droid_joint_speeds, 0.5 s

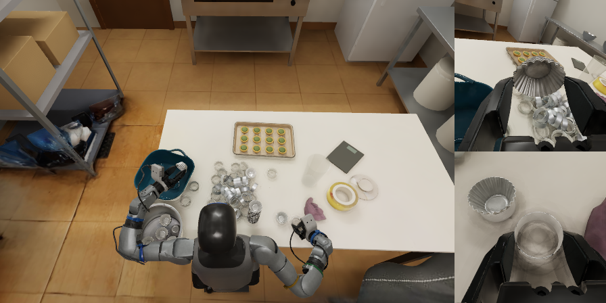R joints 36 -42 -36 -1 31 7 62, 149 -336 17, 72 35 -59, 44 -90 0, 47. L joints -2 91 28 -14 -112 36 -14, 312 171 246, 76 -64 -11, -57 -73 36, 52. Camera -193 -20 1123, 56 -1 -83, -3 -100 -1

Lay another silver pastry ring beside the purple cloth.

[0.01, -0.01, 0.00, -0.03, 0.01, 0.03, -0.01, 0.26, -1.62, -0.51, -1.19, 0.28, 0.27, 0.49, 0.31, 0.43]
